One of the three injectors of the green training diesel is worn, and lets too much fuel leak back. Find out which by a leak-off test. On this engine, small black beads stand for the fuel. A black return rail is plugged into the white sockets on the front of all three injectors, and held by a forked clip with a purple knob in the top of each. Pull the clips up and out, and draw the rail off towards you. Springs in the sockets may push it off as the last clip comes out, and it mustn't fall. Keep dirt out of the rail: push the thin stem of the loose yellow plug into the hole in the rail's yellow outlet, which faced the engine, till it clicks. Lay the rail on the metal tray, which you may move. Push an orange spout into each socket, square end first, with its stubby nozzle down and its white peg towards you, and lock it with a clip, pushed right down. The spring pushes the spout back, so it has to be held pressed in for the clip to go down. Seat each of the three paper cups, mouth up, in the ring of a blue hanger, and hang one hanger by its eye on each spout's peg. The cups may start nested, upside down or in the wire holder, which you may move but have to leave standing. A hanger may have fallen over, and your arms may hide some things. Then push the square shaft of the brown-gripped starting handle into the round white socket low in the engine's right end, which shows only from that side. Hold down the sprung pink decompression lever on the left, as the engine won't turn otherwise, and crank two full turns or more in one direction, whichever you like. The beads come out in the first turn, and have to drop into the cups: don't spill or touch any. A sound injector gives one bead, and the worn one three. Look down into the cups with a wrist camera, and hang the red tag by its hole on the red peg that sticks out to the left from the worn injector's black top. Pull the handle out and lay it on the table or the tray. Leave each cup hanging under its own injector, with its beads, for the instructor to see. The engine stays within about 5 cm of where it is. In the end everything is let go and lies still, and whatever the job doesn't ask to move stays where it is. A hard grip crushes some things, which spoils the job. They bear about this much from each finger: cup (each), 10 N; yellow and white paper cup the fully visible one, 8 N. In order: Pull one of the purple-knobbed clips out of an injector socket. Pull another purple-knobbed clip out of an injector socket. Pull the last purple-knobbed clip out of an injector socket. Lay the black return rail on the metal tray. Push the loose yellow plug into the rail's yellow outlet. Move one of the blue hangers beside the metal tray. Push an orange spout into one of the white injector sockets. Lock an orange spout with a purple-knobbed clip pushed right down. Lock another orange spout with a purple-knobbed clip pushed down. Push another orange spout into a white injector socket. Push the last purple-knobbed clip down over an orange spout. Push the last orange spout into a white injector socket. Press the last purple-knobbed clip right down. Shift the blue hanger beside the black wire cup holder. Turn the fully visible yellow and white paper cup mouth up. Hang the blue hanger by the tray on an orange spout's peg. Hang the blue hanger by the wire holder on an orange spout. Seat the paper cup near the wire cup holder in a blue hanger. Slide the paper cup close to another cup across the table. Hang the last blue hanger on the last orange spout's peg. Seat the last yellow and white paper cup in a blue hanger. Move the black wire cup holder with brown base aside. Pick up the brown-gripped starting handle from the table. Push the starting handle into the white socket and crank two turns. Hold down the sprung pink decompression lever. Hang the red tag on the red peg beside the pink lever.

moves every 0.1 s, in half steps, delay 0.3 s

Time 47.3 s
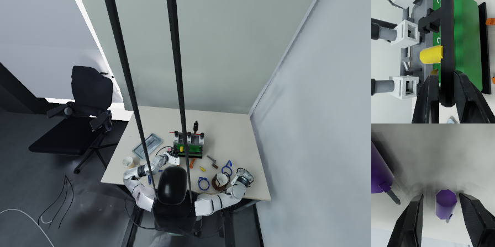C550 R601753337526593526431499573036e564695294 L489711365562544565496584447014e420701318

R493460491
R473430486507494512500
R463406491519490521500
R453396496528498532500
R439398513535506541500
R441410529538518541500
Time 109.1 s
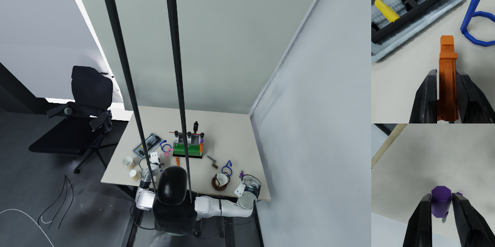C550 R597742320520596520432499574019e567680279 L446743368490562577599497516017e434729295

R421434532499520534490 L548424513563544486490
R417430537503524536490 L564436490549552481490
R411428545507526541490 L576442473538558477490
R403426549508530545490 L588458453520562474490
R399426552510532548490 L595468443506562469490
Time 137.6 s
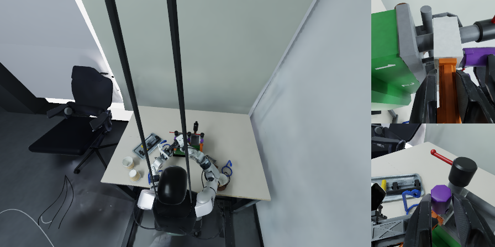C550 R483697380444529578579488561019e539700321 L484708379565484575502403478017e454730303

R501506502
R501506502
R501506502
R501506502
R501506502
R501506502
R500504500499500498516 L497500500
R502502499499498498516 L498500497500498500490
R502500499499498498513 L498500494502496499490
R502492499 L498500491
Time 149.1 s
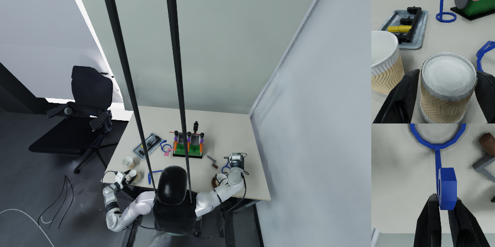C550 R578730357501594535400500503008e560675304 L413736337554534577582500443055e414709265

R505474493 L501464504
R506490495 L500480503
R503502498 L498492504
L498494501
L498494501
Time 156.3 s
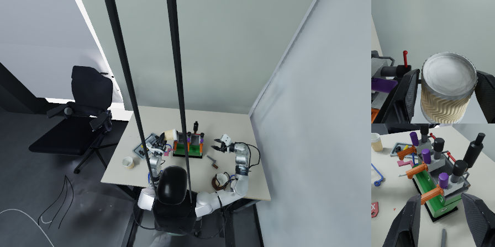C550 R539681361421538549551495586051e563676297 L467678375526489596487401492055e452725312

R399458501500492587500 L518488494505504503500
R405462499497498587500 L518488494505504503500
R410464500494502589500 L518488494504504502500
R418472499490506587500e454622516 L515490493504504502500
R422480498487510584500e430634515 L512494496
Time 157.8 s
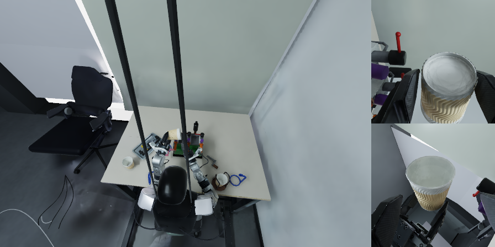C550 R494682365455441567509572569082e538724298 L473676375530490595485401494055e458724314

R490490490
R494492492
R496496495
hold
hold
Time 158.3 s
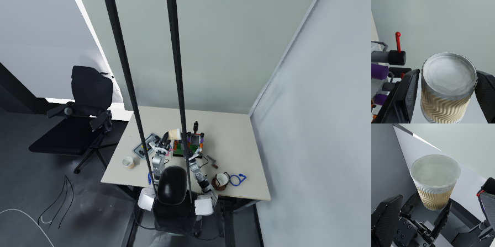C550 R493681364454440566508571570082e538724298 L473676375530490595485401494055e458724314

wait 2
R492484516
R482470532498500497500
R478468543
R482476545495502497500
R484478544
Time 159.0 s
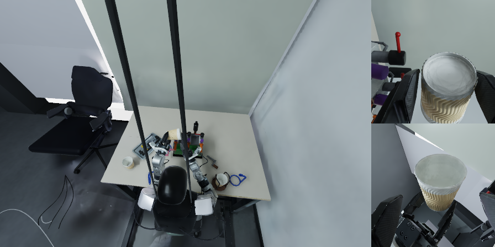C550 R491678364454439564507570571082e537723300 L473676375530490595485401494055e458724314

R485478542
R492488529
R501500517e487500506
R503504508e490506497
R505504506
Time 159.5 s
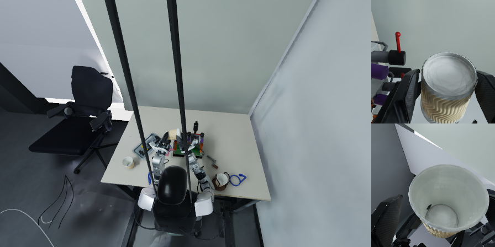C550 R486671372453440565509570571082e533719309 L473676375530490595485401494055e458724314

R502506506498500497495
R504506505497500500495
R502504503497500500495
R502502503498500501495
R500500500500500500495
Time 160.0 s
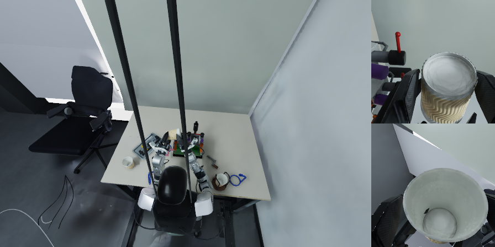C550 R486671373453441566509571570078e531719310 L473676375530490595485401494055e458724314

R500500500500500500495
R499500498500500500495
hold
hold
hold
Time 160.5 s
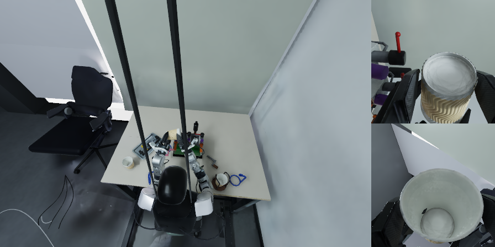C550 R486671374453442566509571570070e532719310 L473676375530490595485401494055e458724314

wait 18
R500500500500500500495
R500500500500500500495
R500500500500500500495
R500500500500500500495
R500500500500500500495
hold
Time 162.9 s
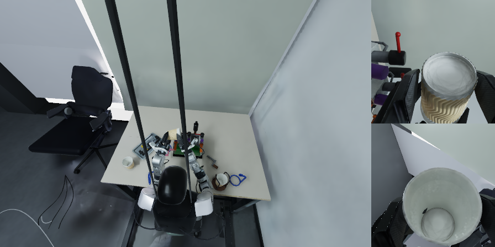C550 R486671374453442566509571569066e531719310 L473676375530490595485401494055e458724314

R500500500500500500508
hold
hold
hold
hold
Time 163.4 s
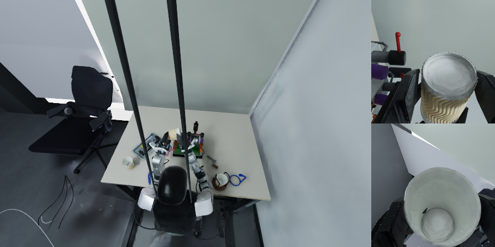C550 R486671374453442566509571569063e531719310 L473676375530490595485401494055e458724314

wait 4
R500500500500500500514
hold
R500498500500500500496
R501498502500500500495
R501500502500500500495
hold
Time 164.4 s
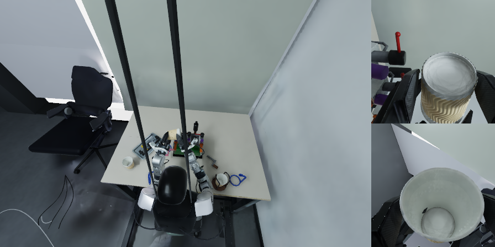C550 R486671374453442566509571569074e531719310 L473676375530490595485401494055e458724314

hold
hold
hold
hold
hold
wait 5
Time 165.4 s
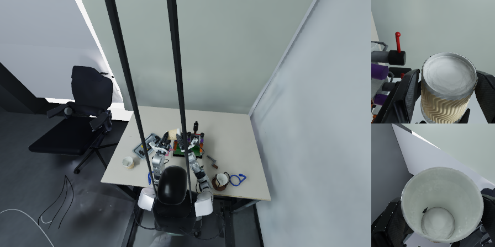C550 R486671374453441566509571570068e531719310 L473676375530490595485401494055e458724314

L500500500500500500524
L500500500500500500524
L500500500500500500515
hold
hold
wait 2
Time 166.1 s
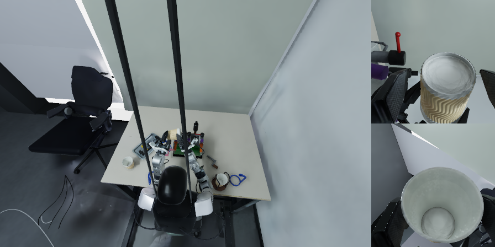C550 R486672374453442566509571569068e532719310 L473676375530490595485401494078e458724314

L495502481
L490506462
L485508448
L485506446
R515504478499500486500 L490504462
R532510457495502471500 L496504482
R551520429495502455500 L500504497
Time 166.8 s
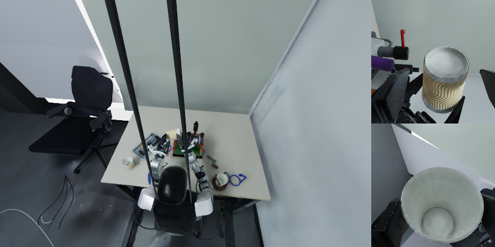C550 R486672374453442566509571569068e533719309 L471676369530490595485401494078e457725312

R555524415499502450500e590492426 L500506500
R557532411509502447500e582488410 L500506500
R555540415519502447500 L500506500
R553554428527504443500
R547564434532506444500
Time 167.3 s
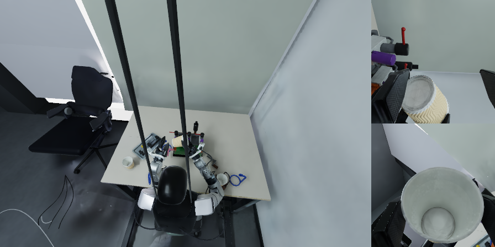C550 R497677363442458570531568567068e547717299 L470676365530489595485401493078e457726310

R542574446530506441500
R538580455530506438500
R534584465521506433500
R533592474513508429500
R531594491494510428500
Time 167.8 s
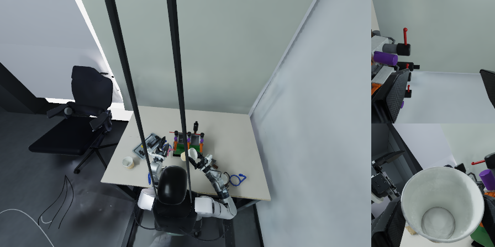C550 R508693347428476566557533575068e558712277 L470677365530489595485401494078e457727310

R530592502483514430500
R523572513475514446500
R519556518474514464500
R513532513482510484500
R510522503488506494500
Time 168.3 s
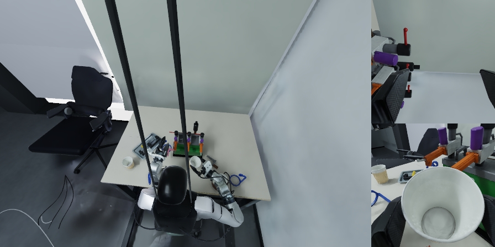C550 R514712345430515569570502571068e562706271 L470677365530489595485401494078e457727310

R509514498492504499500
R507510499494502499500
R507508499494502499500
R507508499
R507506499
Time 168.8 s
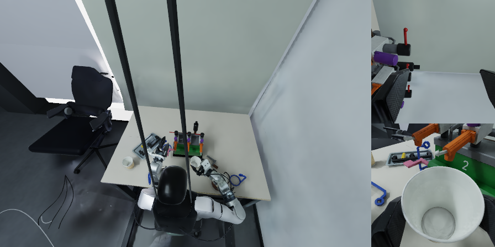C550 R514715346433524570573501569068e563703273 L470677365530489595485401494078e457727310

R506504501
R504502502
hold
hold
hold
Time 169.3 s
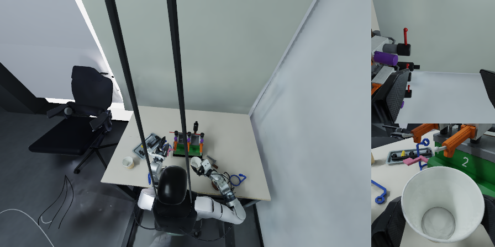C550 R515715346433525570573502568068e564703273 L470677365530489595485401494078e457727310

hold
L490520513507500515460
L481540525511500530460
L476560534514502547469
L476562534519502554489
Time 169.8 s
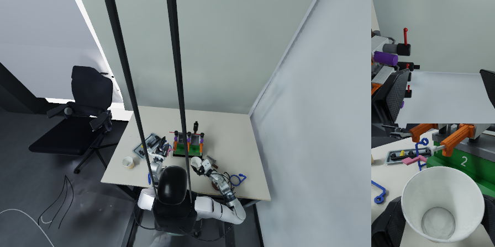C550 R515716346434525570573503568068e564703273 L470677365529489595486401493072e455727309

L475568533520504561500
L478568530520506564500
L478566527517508566500
L478566527515506570500
L476566527513508571500e453476496
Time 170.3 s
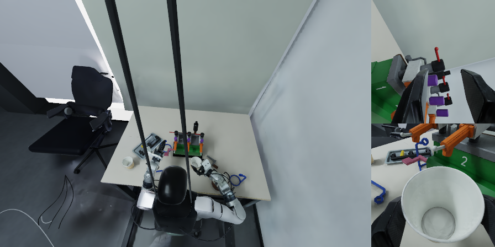C550 R515716346434526570573503568068e564703273 L464694373536492593529406481035e437729299

L476566527513510571500
L471568525512514573500
L467564526510516574500
L465564523509520572500
L460558524509520569500
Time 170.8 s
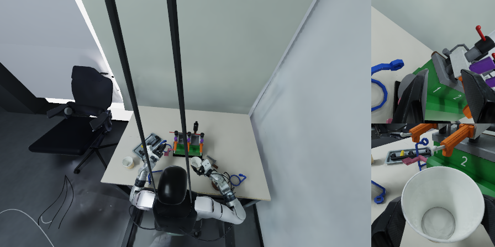C550 R515716346434525570573503568068e564703273 L462708378545504589567432469035e426724297

L449556523512522567500
L441552522515522567500
L441538516515518554500
L449522513514512540500
L467500510511506520500
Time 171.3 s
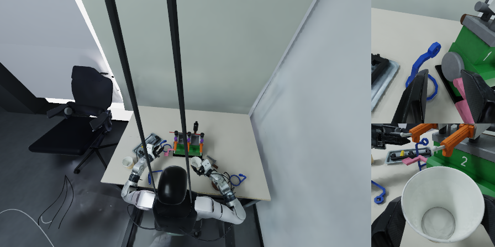C550 R515716347434525570573503568068e564703273 L455723381553526581584476452035e418716300

L477486510509500508500
L485478510507498502500
L486476508508498501500
L487476510507496499500
L487476510507496499500
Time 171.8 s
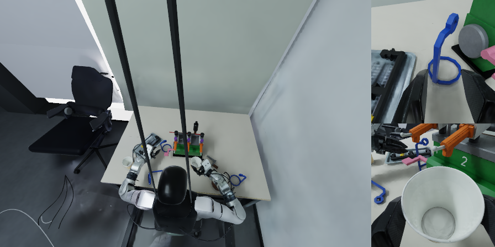C550 R515716347434525570573502568068e564703273 L450731382554535577583496444035e416713301

L489478509506496501500
L492486506
L497492502
L500496500
hold
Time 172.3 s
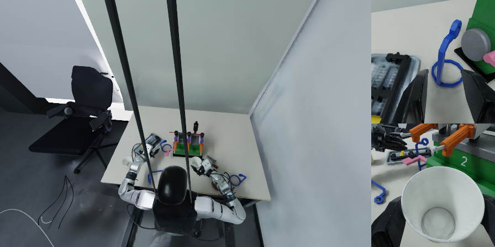C550 R515716347434525570573503568068e564703273 L448728383553533578583498445035e416712301

hold
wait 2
L511510517502502499500
L521520537503504500500
L529532546
L528542542
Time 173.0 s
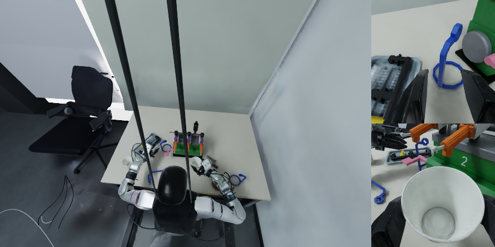C550 R515716347434525570573503568068e564703273 L448727384553532579583499445035e416712302

L519534524
L507522509
L502510499
L506504498
L507502499501502502464
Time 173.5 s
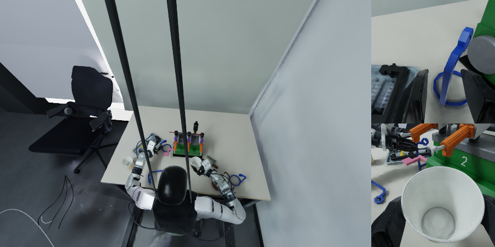C550 R515716347434525570573503568068e564703273 L453731392553531579583499444035e422714309

L507502499501502502464
L506502498501502502478
L504502499500502500491
L503502500500502500491
L502502499500500500491
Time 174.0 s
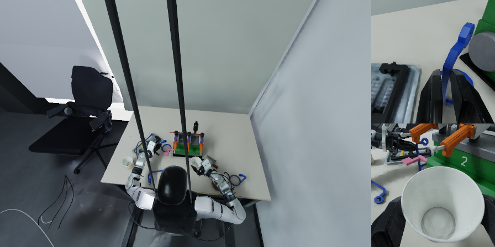C550 R515716347434525570573503568068e564703273 L453732392553531579583500444009e422714309

L500484500
L500466500
L498450501
L498440504
L498458501
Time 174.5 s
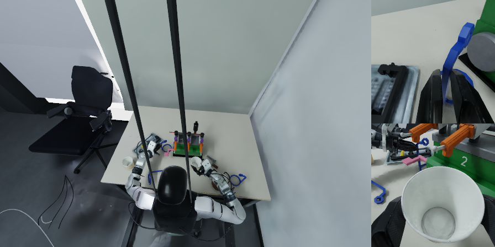C550 R515716347434525570573503568068e564703273 L454732391554532578582501443010e422714309

L498478501
L498488501
L497490502
L497490502
L497490502
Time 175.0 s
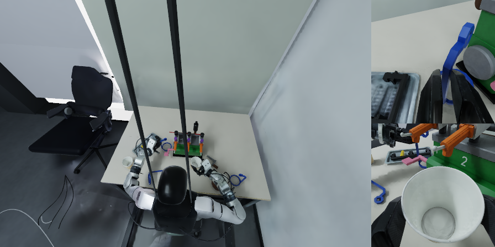C550 R515716347434525570573503568068e564703273 L454725391554532578582501443010e420711310

L497490502
L498492501
L498496501
hold
hold
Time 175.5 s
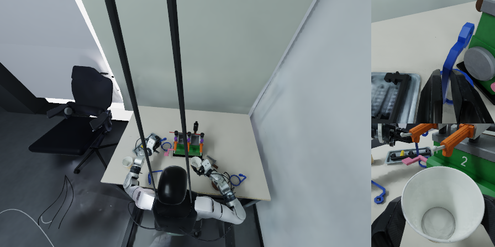C550 R515716347434525570573503568068e564703274 L453724392554532578582501443010e419711309

hold
R480500503499494496500 L498500468502506503491
R459502507497490492500 L496500437507512505491
R453504504495488491500 L500494403507520509491
R458510498492488493500 L504482392509526511491
R476512496492492496500 L517474390504538512491
R489508496494496499500 L532470393499546511491
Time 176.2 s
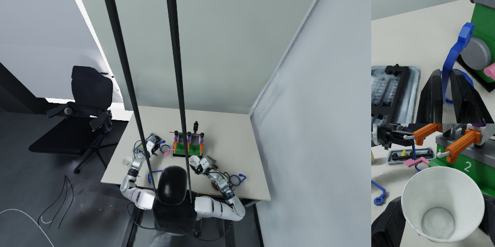C550 R512714348432527568571499571068e564703277 L451726385555533577580503441010e416710304

R496506495 L569474420500548500491
L598484440501546489491
L618488455505538481491
L621498453506534485491
L612486455503528495491
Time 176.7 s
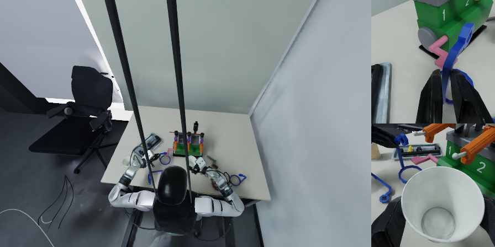C550 R508716348430531564568500574068e564703281 L458721363573536558560509420010e409704293

L605476455499524506491
L572478466493516513491
L544488472486510514491
L516504485486502511491
L505510491489500506491
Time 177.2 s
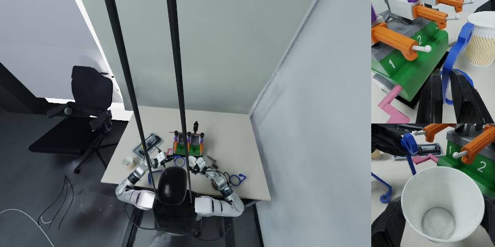C550 R507716348430531564568500574068e564703281 L483713356587527542540512409010e413708301

L499514496492500503491
L499510498
L499508498
L500508500
L500508500e504510499
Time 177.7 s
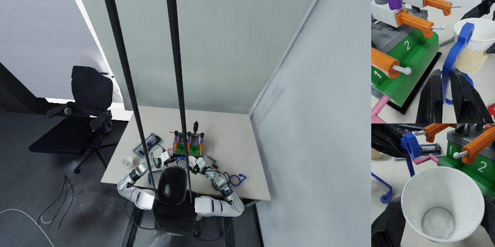C550 R507716348430531564568500574068e564703281 L487711353586534538536510407010e414706306

L500506500
hold
L497498502
hold
hold
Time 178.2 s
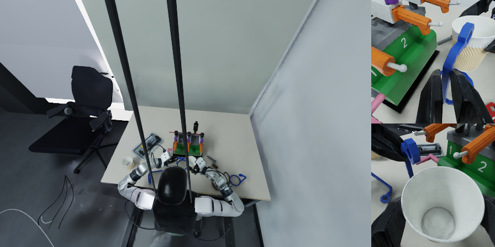C550 R507716348430531564568500574068e564703281 L488713353586535537536508407010e415707306

hold
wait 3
R493502501
R487506503503500500500
R482508504
R485510504505500496500
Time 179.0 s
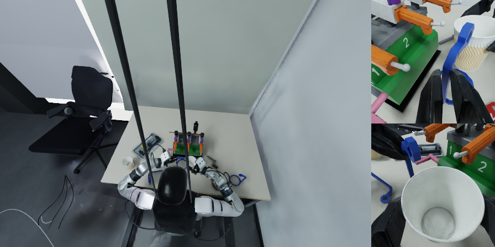C550 R507716348430530564568501574068e563703281 L487713353586535537537509407010e415707306

R472504507
R462500510
R461498508501500502500
R468504505499500506500
R476502501501498514500
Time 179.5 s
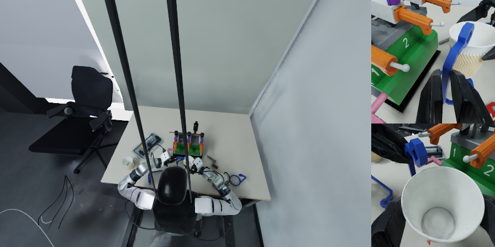C550 R501716349430528565568499574068e562707284 L487713353586535537536508407010e415707306

R481500505505498519500
R492498506506500513500
R497500505505500506500
R500500503
R500500500
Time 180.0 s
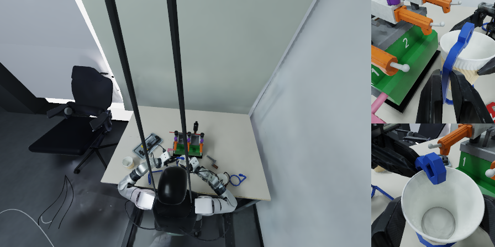C550 R496716350427521565567505574068e559711287 L487713353586535537536508407010e415707306

hold
hold
hold
hold
R500502500
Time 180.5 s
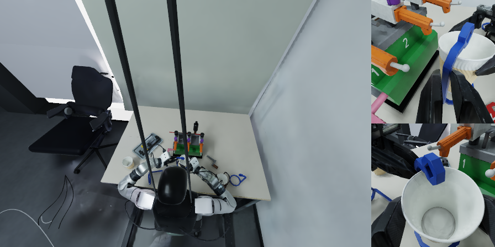C550 R496716350427519565567505574068e558712286 L487713353586535537536508407010e415707306

R499506498
R498522501501500502500
R498536504502500506500
R495546507500502497500
R491546507497502487500
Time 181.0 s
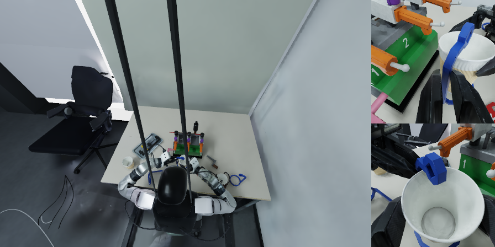C550 R496717350426519565567504574068e558712286 L487713353586535537536508407010e415707306

R487552506494502477500
R485562507492502473500
R491548505494502479500
R497528502496502488500
R500510500498500497515
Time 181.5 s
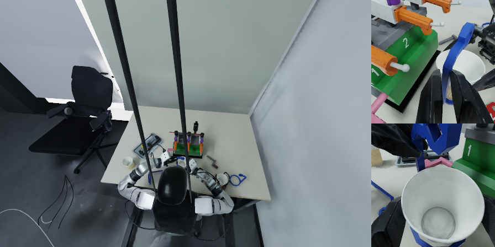C550 R494726351428524565567500574068e555715286 L487713353586535537536508407010e415707306

R500504500499500498515
R500502500500500500509
hold
hold
hold
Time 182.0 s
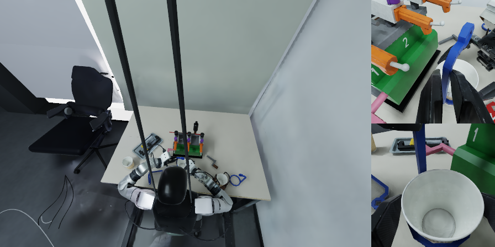C550 R493730351430530565568497573081e555716287 L487713353586535537536508407010e415707306

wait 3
R519492482
R538484465
R550472453
R546460451
R528466470
R510474490505498503500
